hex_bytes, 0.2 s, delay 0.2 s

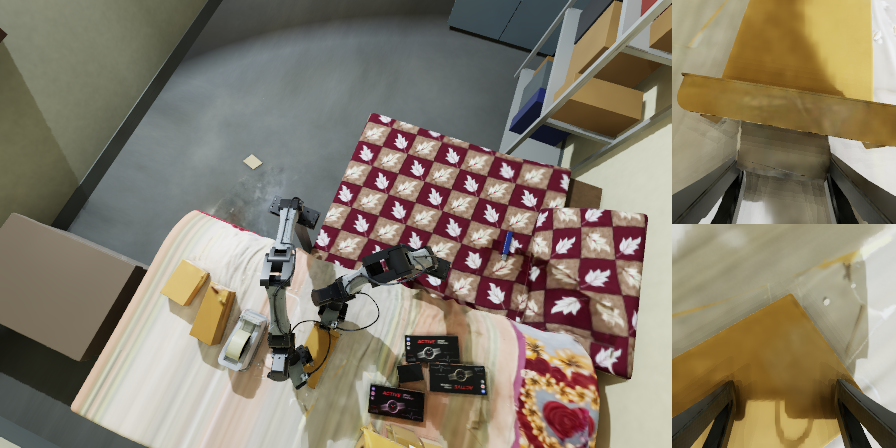R -123 1279 -186, 36 79 -49, -84 5 -54, 71. L -23 1292 -13, -18 76 -63, -96 1 29, 58. Camera 1331, 0 96 29, 100 0 0

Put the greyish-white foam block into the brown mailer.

8168087FA7EB8237F146A7F17FC7F97F980080D38E
